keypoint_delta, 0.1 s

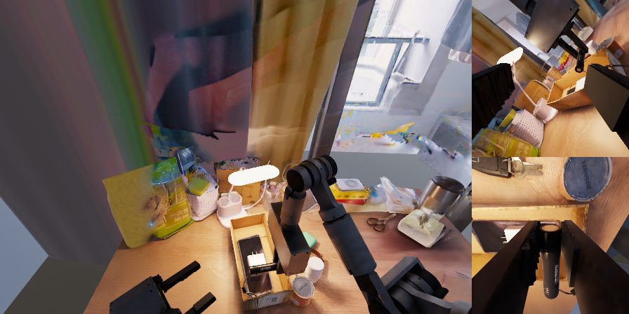R 120 575 330, 0 100 0, 17 0 -99, 20. L -76 515 250, 78 -5 62, 40 79 -45, 72. Base. Camera 688, 0 57 82, 100 0 0

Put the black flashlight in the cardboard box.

R499510499501501489498501509 L500500500 B500500500
